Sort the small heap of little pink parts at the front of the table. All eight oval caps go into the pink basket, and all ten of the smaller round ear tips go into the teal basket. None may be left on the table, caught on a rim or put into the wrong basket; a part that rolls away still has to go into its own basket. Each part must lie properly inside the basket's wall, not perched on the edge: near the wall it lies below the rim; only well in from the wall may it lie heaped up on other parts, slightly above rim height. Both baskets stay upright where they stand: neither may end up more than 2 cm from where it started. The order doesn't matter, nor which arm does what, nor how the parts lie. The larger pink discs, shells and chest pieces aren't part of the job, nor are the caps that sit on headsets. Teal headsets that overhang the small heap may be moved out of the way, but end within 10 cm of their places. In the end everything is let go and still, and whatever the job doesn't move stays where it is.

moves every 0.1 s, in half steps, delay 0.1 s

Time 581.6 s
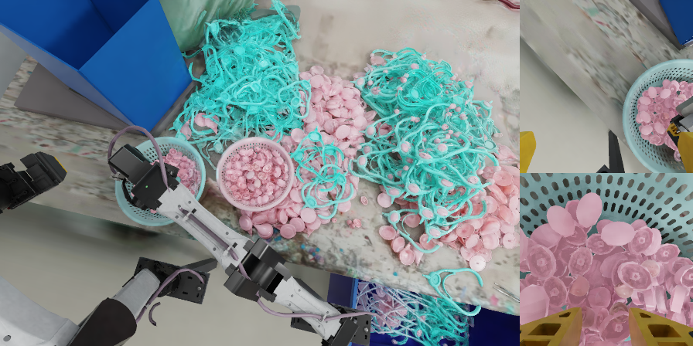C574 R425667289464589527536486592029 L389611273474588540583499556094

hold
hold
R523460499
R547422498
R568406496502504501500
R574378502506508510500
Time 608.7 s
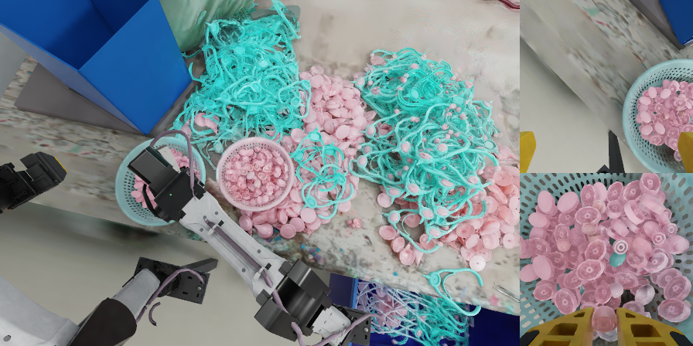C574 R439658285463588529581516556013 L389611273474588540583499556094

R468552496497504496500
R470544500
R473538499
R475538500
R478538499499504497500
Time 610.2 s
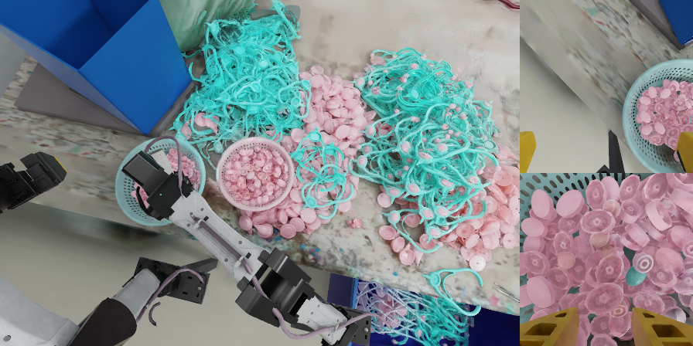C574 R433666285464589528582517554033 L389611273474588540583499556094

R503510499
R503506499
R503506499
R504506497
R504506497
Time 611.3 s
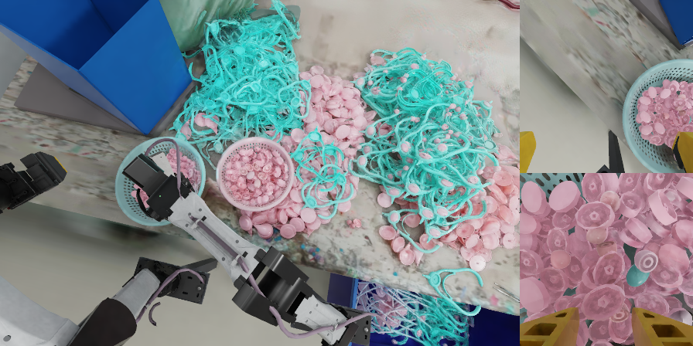C574 R433668285465589528583516553033 L389611273474588540583499556094

R564408491499508502500
R573396492501514507500
R581398498501522510500
R590418499501528507500
R593438496499532506500
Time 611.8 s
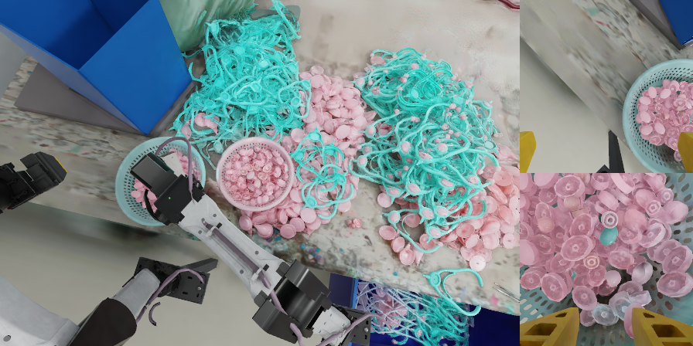C574 R445659281469591527586515548033 L389611273474588540583499556094

R595452492498534504500
R596458495500536504500
R595460497501536507500
R595460497501536507500
R595462497501536507500
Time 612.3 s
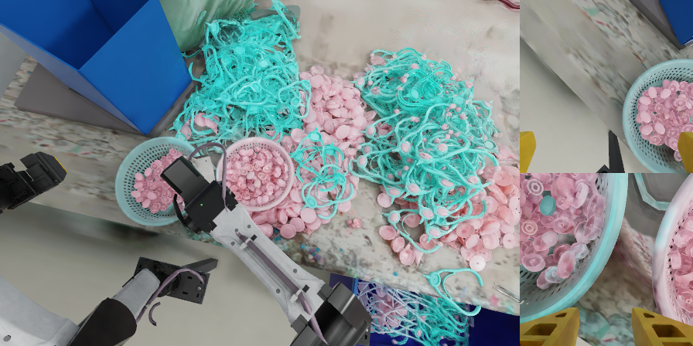C574 R463657278477593527594515529033 L389611273474588540583499556094

R594464499502536505500
R593468496502536505500
R593470496502536505500
R594470494500536504500
R594472494501536503500
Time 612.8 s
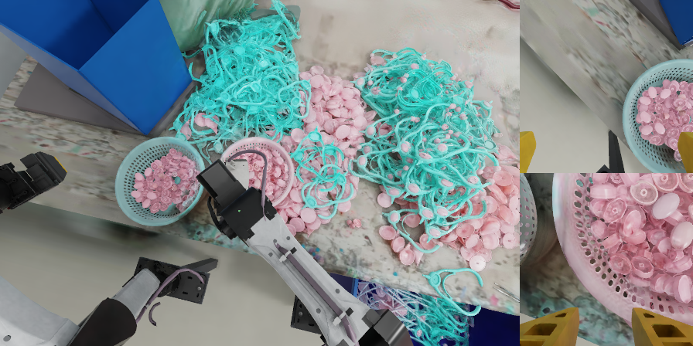C574 R482656275483594528599515508033 L389611273474588540583499556094

R596474491501536503500
R597476489501536503500
R597478489499534502500
R595478488499534502500
R595480488499534502500
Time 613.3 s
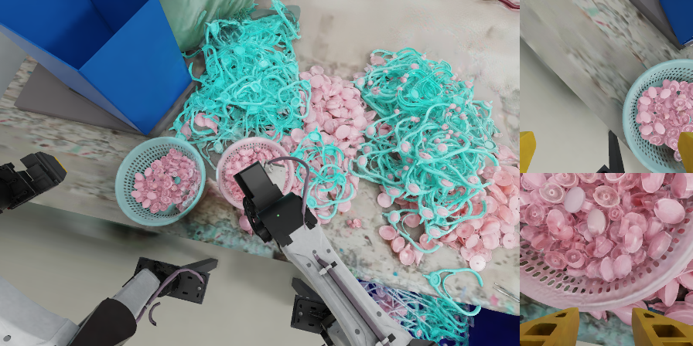C574 R502656273491596528598514483033 L389611273474588540583499556094

R594482485499534502500
R594482485499534502500
R593484484499532502500
R593484484500532500500
R591484483500532500500
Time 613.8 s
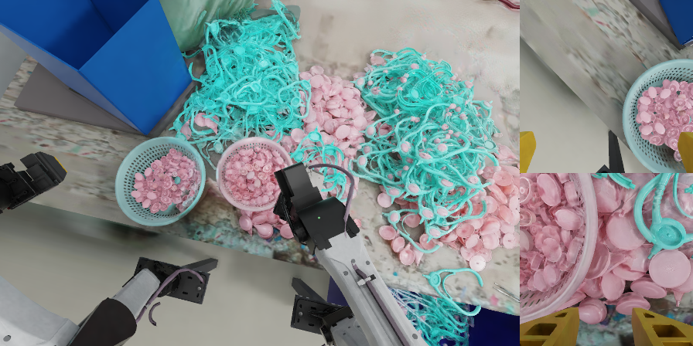C574 R521656270498597525591512461033 L389611273474588540583499556094

R591486483499532502500
R592486482499530502500
R590488481497530501500
R588488480497528501500
R586488481497526501500
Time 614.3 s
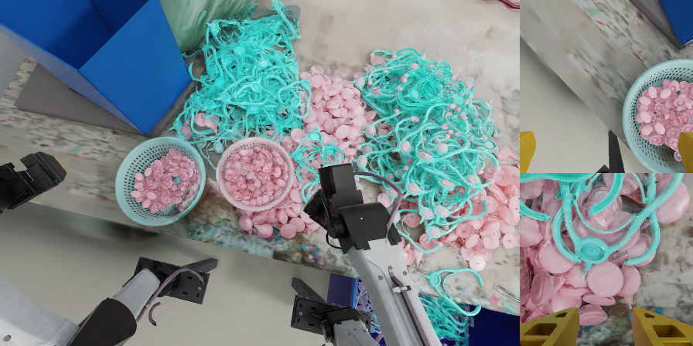C574 R538656268504598521581509442033 L389611273474588540583499556094

R584490480497524501500
R584494480500524500500
R582496479500524500500
R578510478497524501500
R573522483497524501500
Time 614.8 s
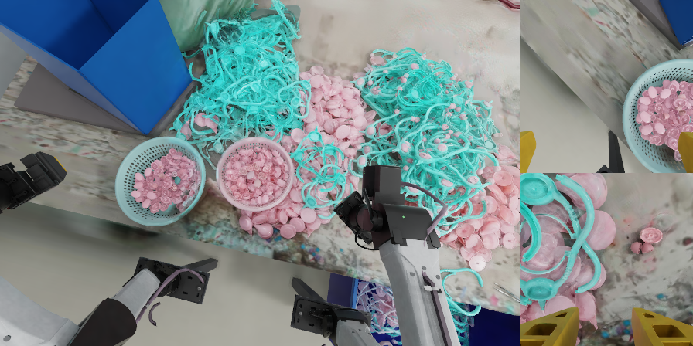C574 R557657264509598516566506425033 L389611273474588540583499556094

R568536484497524501500
R552556487496524500500
R536566488494522499500
R525562488494522499500
R523548487494522499500
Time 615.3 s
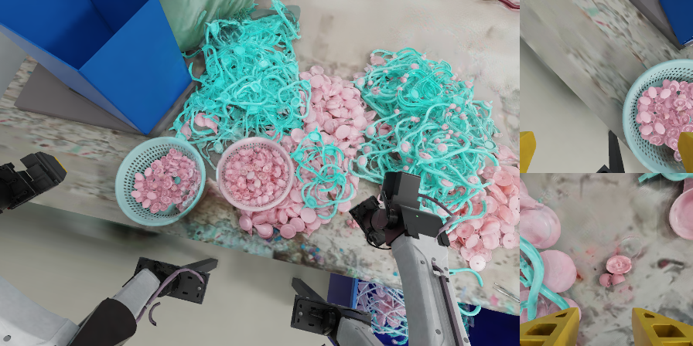C574 R568668263511599512554504416033 L389611273474588540583499556094

R518538492496516498500
R515532494498510499500
R510528494498506499500
R508522493
R507516495
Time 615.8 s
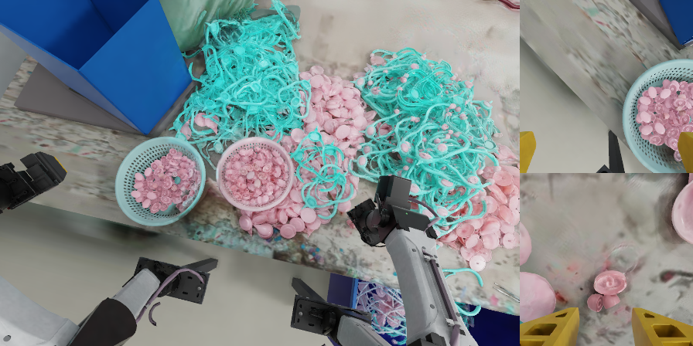C574 R569677262512599509549502413033 L389611273474588540583499556094

R509514496
R509514496
R509514496
R509512496
R509506496
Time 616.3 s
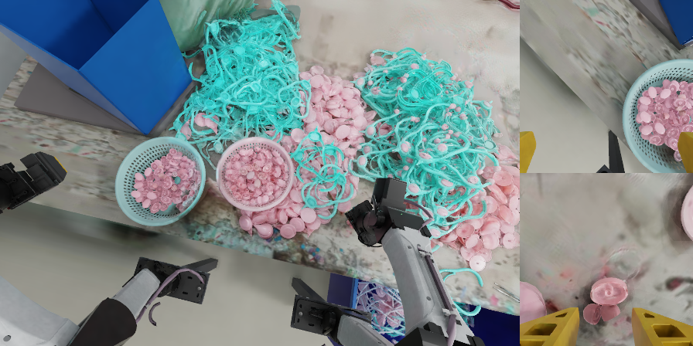C574 R569681262511599509548502413033 L389611273474588540583499556094

R509502496
R510498499
R510498499
R510498499
R510496499
R507496499
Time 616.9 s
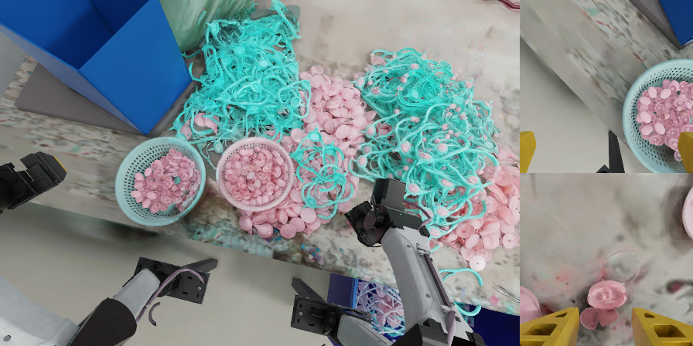C574 R570681261512599508548502412033 L389611273474588540583499556094

R504498500
hold
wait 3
R501506503500502500500
R501512503499504502500
R500514500
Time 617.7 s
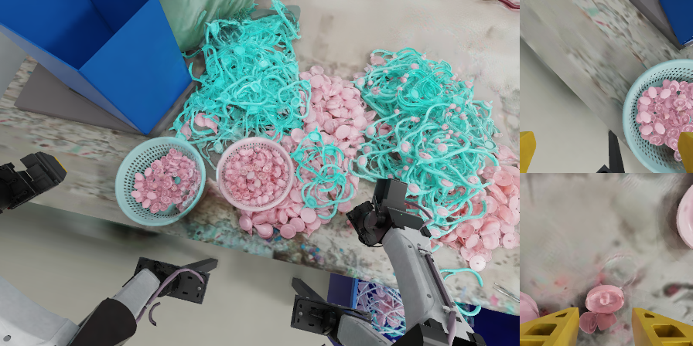C574 R570682262513599509546502411033 L389611273474588540583499556094

R499518497495504502500
R498520499495506502500
R498520499495506502500
R498518499
R497518501
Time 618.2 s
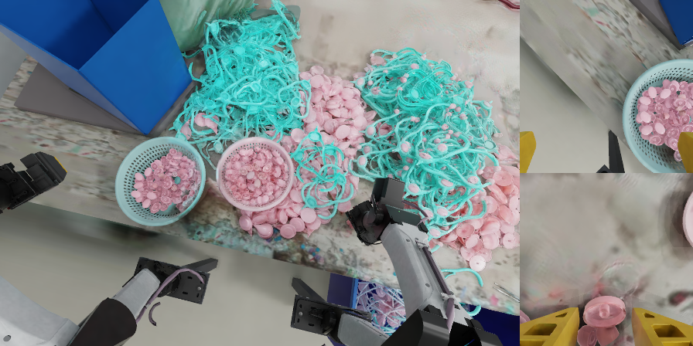C574 R571684262512599506543501410033 L389611273474588540583499556094

R498514499
R496512495
R496508495
R496508495
R496508495
R496508495
R497506496
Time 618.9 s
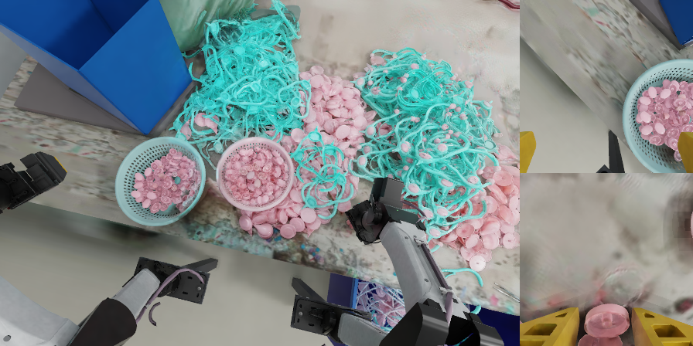C574 R571686262512599506542500409033 L389611273474588540583499556094

R498502499
hold
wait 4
R498502499497500501477
R498502499497498501477
R497502501501500503486
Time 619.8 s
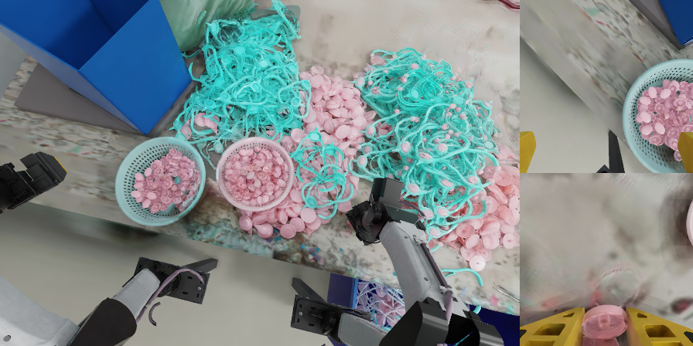C574 R571686262513599505542499409025 L389611273474588540583499556094

R497502501501500503486
R497502501499498502486
R495488504504498502490
R496476507509498500490
R492454502512498500490
R490434497515498497490
R494390503517498498490
R495360509515498497490
R500386525517496498490
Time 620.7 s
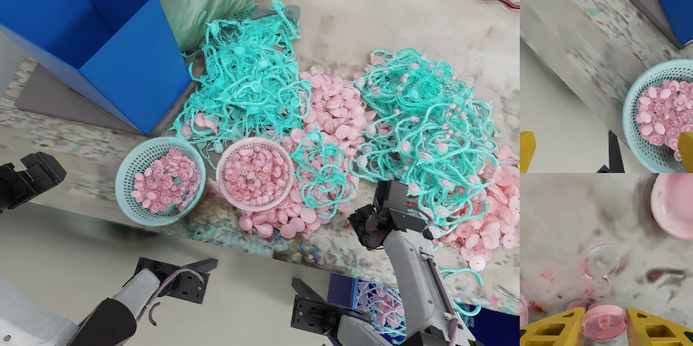C574 R570678258512599503542498409025 L389611273474588540583499556094

R505422537523498495490
R499460522515498497490
R495470513510498499490
R495470513510498499490
R497470514510498499490
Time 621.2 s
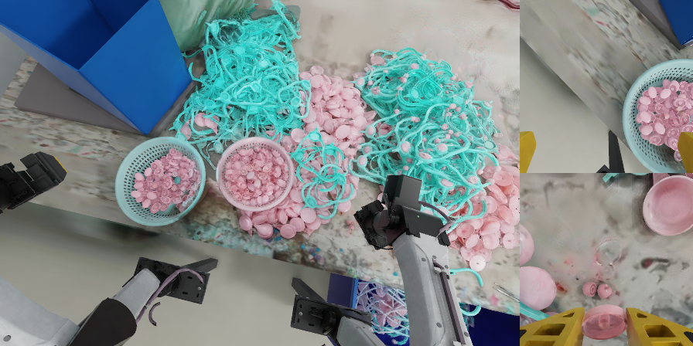C574 R570669260513599507543501410025 L389611273474588540583499556094

R499472515512498500490
R499480511510498499490
R498490504
hold
hold
